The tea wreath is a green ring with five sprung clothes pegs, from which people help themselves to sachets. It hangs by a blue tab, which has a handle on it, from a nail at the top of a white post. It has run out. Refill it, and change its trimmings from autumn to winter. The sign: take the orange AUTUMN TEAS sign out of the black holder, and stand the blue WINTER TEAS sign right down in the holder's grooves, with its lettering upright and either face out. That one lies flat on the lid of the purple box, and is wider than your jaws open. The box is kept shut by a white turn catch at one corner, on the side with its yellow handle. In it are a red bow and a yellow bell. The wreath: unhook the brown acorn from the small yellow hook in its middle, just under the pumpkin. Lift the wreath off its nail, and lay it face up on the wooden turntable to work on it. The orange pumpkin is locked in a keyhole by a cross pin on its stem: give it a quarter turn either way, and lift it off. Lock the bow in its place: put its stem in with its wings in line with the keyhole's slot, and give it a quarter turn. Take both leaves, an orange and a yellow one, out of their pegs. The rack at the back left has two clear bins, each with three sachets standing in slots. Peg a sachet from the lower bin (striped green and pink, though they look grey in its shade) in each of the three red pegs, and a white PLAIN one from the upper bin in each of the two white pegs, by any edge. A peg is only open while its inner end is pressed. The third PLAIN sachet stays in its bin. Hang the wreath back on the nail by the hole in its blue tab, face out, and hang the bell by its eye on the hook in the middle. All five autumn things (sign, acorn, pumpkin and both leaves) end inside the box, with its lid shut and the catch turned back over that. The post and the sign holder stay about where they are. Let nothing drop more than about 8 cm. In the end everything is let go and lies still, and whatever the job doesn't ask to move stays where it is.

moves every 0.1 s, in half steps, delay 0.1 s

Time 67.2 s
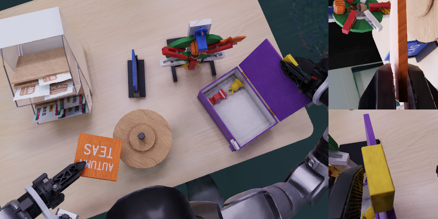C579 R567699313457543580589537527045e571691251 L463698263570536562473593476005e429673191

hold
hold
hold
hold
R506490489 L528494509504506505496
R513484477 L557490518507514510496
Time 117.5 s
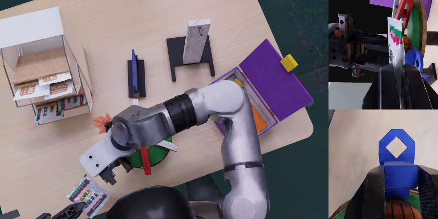C579 R475711263459587471433493574018e526663286 L462706244581507558497600491002e435678185

R501506498
R501506498
R501506498
R501506498
R500506500
R500506500
R500504500
R500504500
R500504500
R500504500501502498517
R500504500501502498518
R503504500500502497513
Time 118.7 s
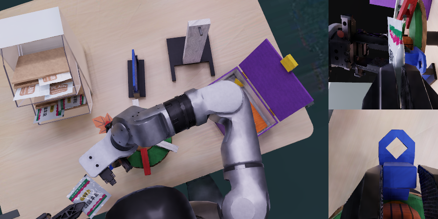C579 R475711263459587472433492574026e526663286 L462706244581507558497600491002e435678185

R504502498
R502500497
R502500497
hold
R506470502498500499509
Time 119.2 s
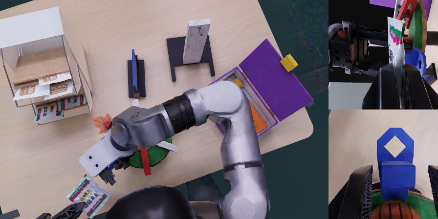C579 R475712263459587473434492575034e526663286 L462706244581507558497600491002e435678185

R511442506498500499509
R531440522502498494507
R550458533503494490500
R558474542505494486500
R560484546508494486500
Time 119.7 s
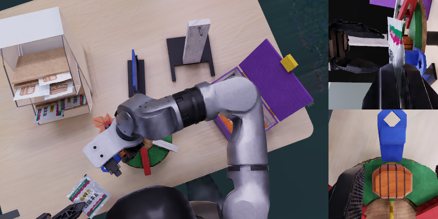C579 R480703269462589474434493575044e531656286 L462706244581507558497600491002e435678185

R565492547511494486500
R567494551511494486500
R548496537510494490500
R548502537510498493500
R554506542512500494500
